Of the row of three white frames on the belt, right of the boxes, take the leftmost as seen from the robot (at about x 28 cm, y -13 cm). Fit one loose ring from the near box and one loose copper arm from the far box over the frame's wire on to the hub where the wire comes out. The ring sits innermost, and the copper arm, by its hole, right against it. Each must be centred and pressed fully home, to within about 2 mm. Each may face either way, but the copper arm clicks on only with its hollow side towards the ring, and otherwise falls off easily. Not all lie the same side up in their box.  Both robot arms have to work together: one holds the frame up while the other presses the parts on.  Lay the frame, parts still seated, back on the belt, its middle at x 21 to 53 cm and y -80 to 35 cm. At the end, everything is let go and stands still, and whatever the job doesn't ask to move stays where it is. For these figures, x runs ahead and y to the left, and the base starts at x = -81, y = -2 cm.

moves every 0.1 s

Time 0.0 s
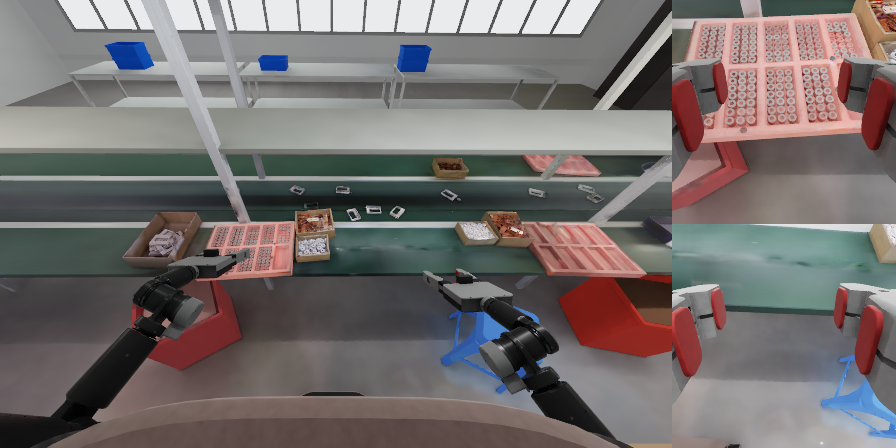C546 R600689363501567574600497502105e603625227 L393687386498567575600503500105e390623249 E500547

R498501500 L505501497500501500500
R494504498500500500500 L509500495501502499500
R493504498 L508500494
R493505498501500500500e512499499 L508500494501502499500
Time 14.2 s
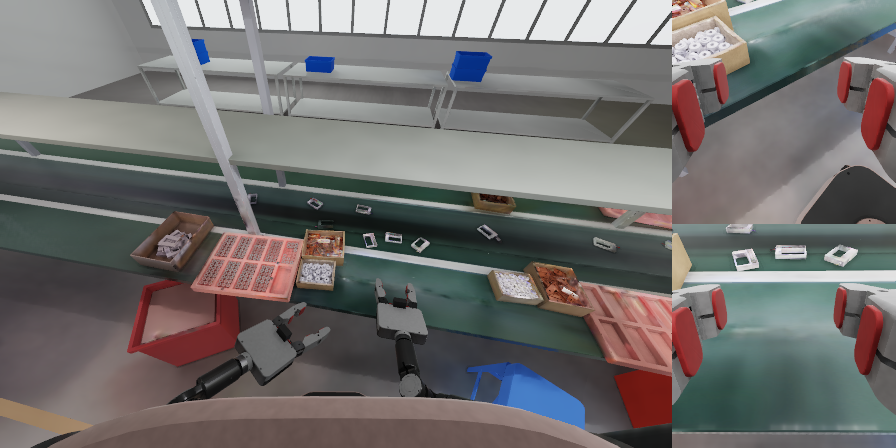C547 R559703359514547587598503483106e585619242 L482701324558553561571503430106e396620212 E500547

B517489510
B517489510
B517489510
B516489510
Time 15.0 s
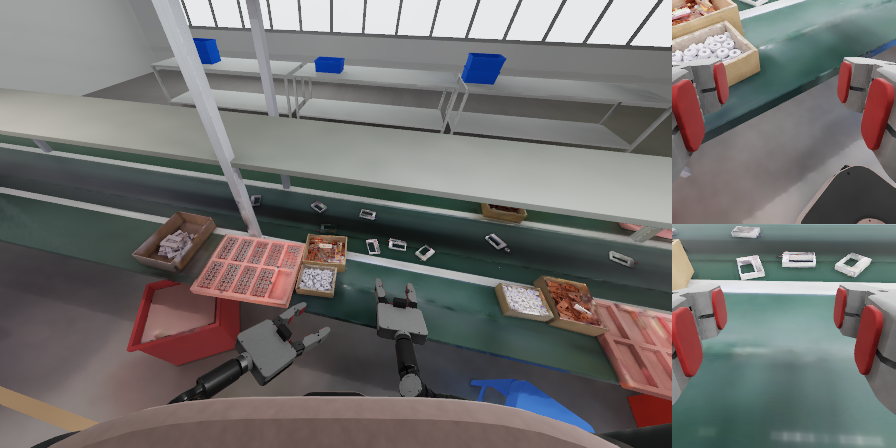C547 R559705359515547587598503482106e583621242 L481703325559553561570503429106e394622214 E500547

B516489510
B516489510
B517489510
B517489510
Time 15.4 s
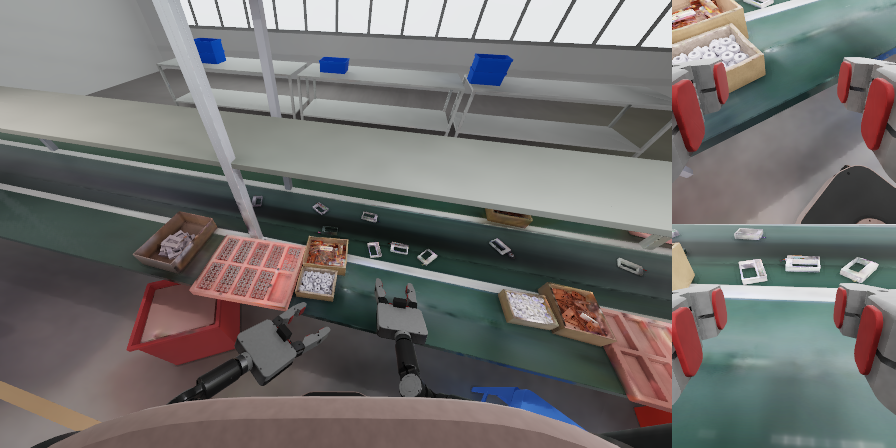C547 R556709359514547587598503482106e581625243 L479706325559553561571503429106e392626213 E500547

B517489511
B516489511
B516489511
B516489511
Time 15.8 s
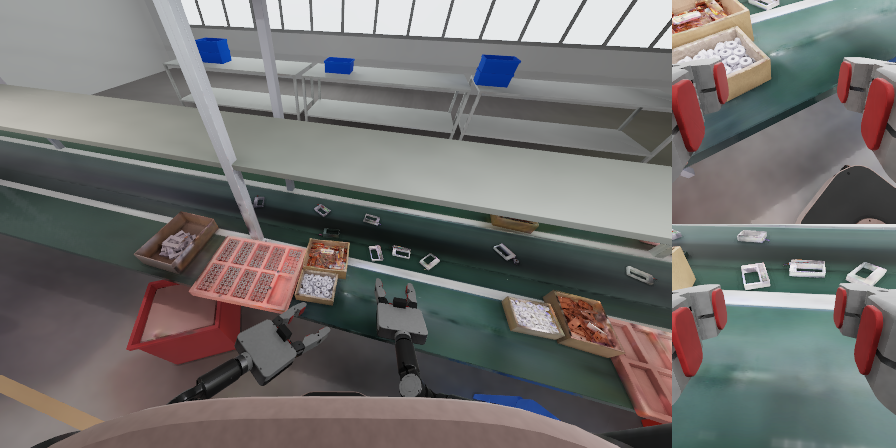C547 R557708362514547587598503482106e582624245 L479706327559553561571503429106e393625215 E500547

B516489510
B516489510
B516489510
B516489511
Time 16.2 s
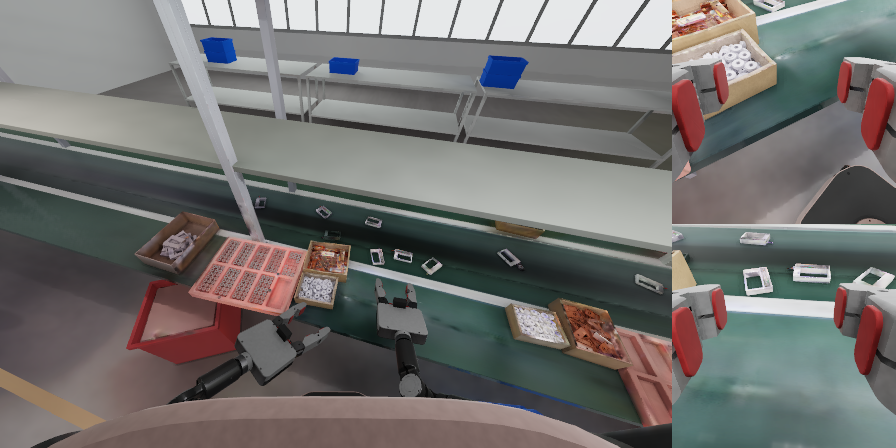C547 R560706363514547587598503483106e585622247 L483704329558553561571503429106e397623217 E500547

B517489511
B517489511
B517489510
B516489510
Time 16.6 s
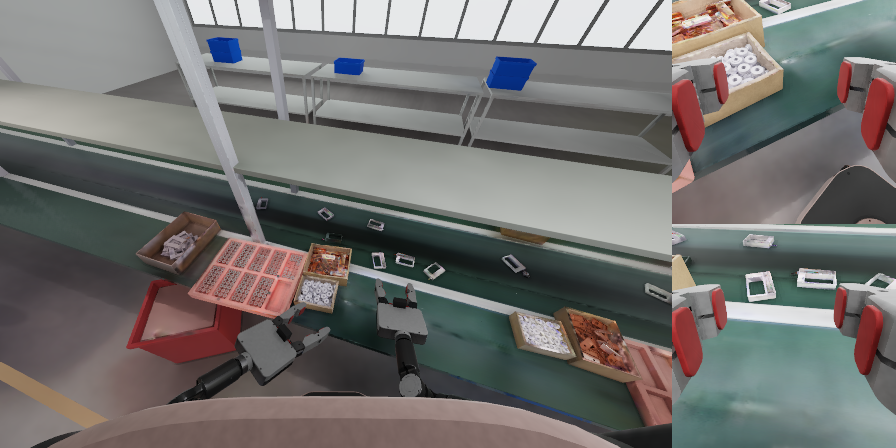C547 R559704359514547587598503482106e584619242 L481701324558553561571503429106e395620212 E500547

B516489510
B516489510
B516489511
B516489510
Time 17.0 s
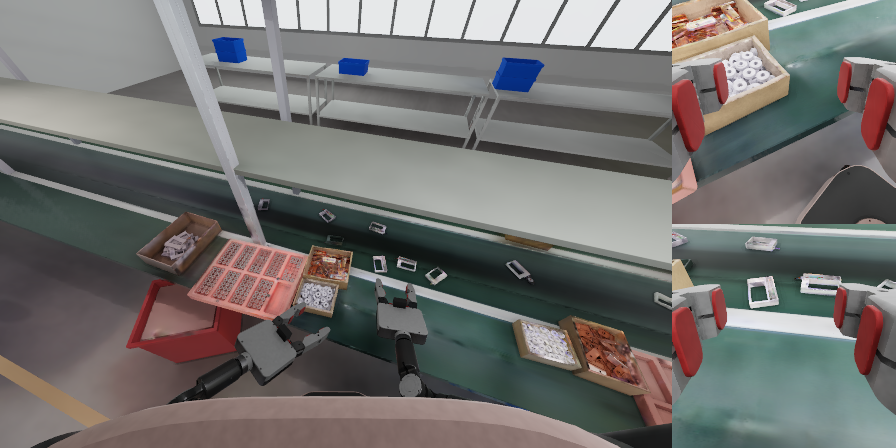C547 R563707365513547587599503483106e589622249 L486704330558553561571503430106e401623217 E500547

B516489511
B516489511
B516489510
B516489510
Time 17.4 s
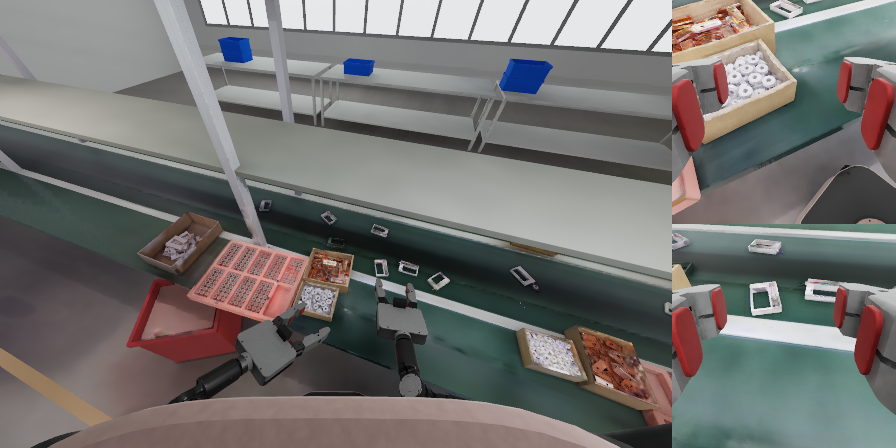C547 R558707362514547587598503482106e583623245 L480705327559553561571503429106e394624216 E500547

B516489510
B516489510
B516489511
B517489511
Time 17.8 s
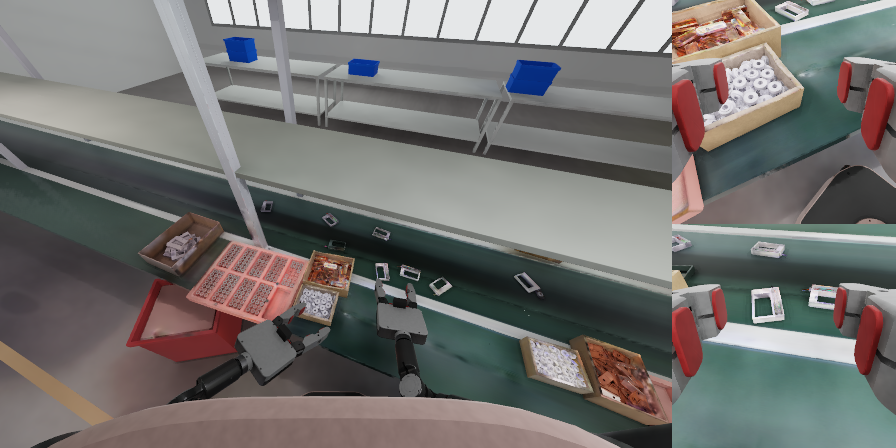C546 R559702363514547587598503483106e584618246 L481700328558553561571503430106e395619216 E500547

B517489511
B516489510
B516489510
B516489510
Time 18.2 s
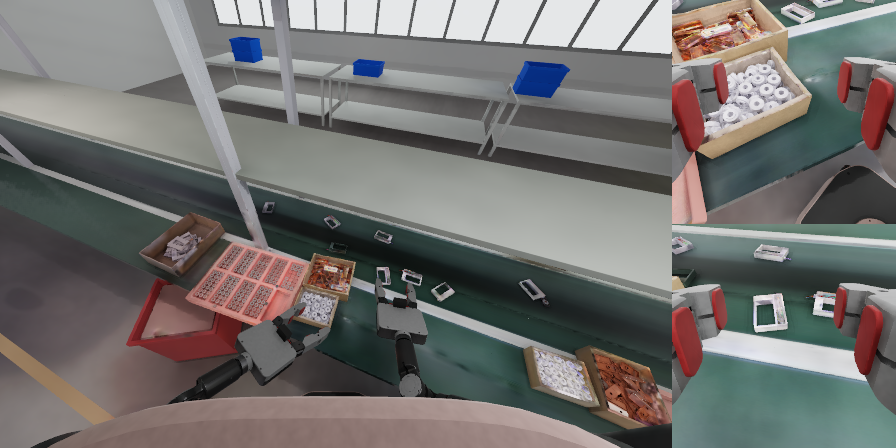C547 R561704361513547587599503483106e586619244 L483701325558553561571503430106e398620213 E500547

B516489510
B516489511
B516489511
B516489511
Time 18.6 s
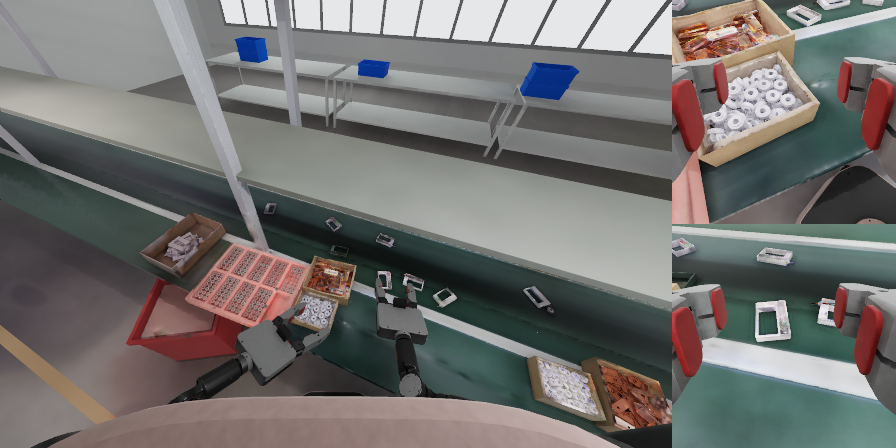C547 R559707362515547587598503481106e582623245 L481705329559553560570503428106e393624218 E500547

B516489510
B516489510
B516489510
B516489510
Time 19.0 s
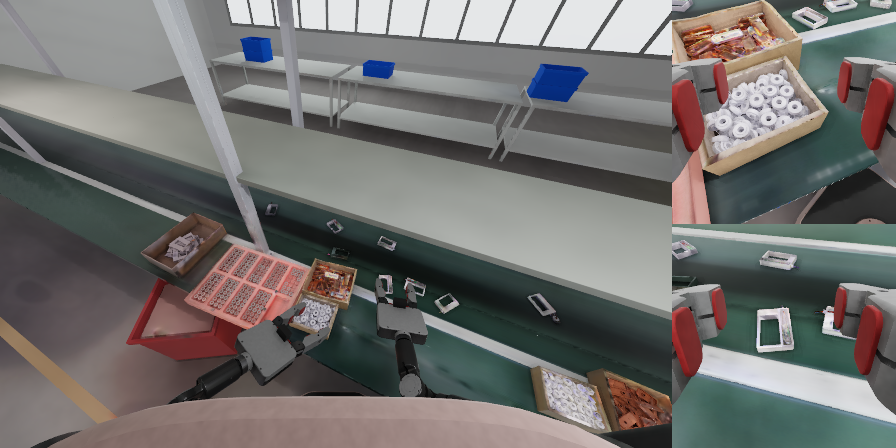C547 R559709362514547587598503483106e584624246 L482706327558553561571503430106e396625215 E500547

B516489511
B516489511
B516489511
B516489511
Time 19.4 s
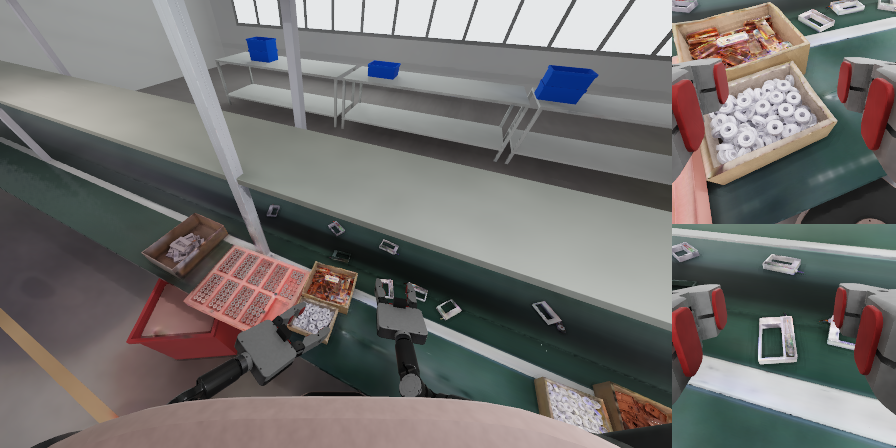C547 R557710359514547587598503483106e582626243 L480707325558553561571503429106e393627213 E500547

B516489510
B516489510
B516489510
B516489510
